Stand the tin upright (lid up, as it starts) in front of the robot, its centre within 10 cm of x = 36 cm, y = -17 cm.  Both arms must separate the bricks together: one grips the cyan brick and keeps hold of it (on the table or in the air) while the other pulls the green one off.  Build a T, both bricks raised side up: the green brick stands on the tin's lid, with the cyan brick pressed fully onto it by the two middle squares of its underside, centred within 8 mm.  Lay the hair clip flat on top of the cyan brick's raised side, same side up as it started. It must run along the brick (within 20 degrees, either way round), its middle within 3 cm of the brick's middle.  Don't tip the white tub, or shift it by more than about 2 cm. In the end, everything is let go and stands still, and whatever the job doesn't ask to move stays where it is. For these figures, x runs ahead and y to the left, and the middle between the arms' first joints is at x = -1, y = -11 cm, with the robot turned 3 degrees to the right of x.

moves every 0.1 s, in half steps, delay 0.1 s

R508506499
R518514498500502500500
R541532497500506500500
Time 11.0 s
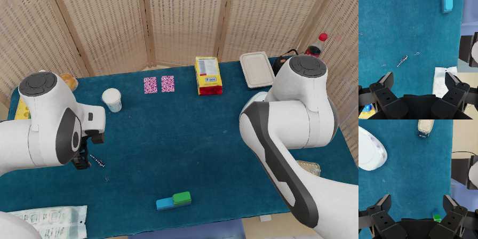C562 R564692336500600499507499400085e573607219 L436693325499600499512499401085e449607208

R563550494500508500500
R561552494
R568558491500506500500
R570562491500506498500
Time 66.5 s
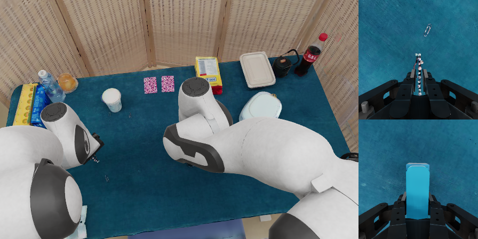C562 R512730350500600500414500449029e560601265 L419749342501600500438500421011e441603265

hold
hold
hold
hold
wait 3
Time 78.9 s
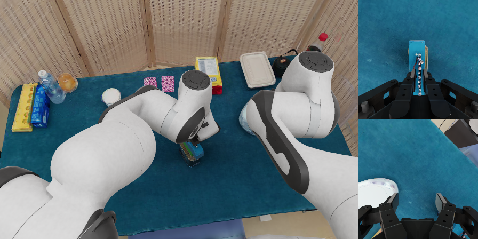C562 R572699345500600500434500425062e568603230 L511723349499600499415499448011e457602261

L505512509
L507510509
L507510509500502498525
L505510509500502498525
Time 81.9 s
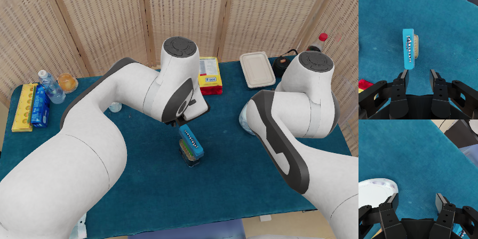C562 R572699345500600500434500425062e568603230 L501696352499600501414499449036e449600248

L495494489
L497496492
L501498492
L503502494
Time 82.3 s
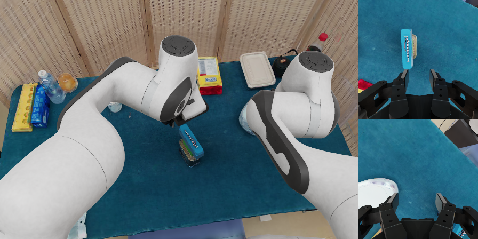C562 R572699345500600500434500425062e568603230 L501695351499600500414499449036e449600248

L503504494
L502504496
L502504498
hold
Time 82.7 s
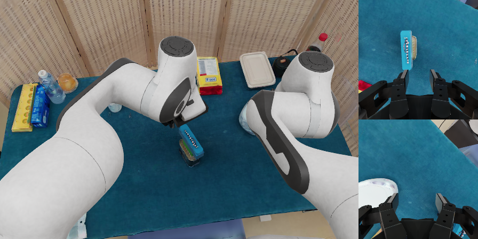C562 R572699345500600500434500425062e568603230 L501695350499600500414499449036e449600247

hold
hold
hold
hold
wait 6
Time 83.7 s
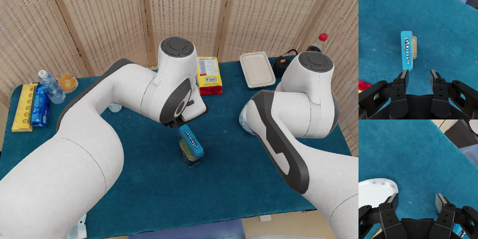C562 R572699345500600500434500425062e568603230 L501695350500600500414500449036e449600247

hold
hold
hold
hold
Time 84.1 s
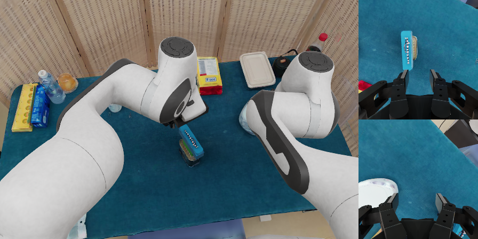C562 R572699345500600500434500425062e568603230 L501695350500600500414500449036e449600247

hold
hold
hold
hold
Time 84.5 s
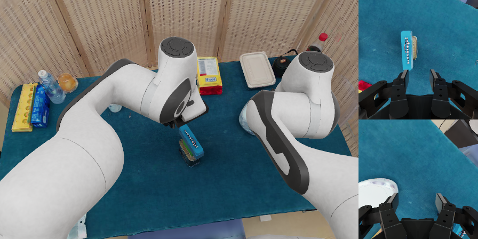C562 R572699345500600500434500425062e568603229 L501695350500600500414500449036e449600247

hold
hold
hold
hold
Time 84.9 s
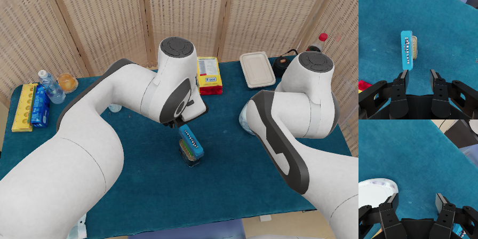C562 R572699345500600500434500425062e568603229 L501695350500600500414500449036e449600247

done
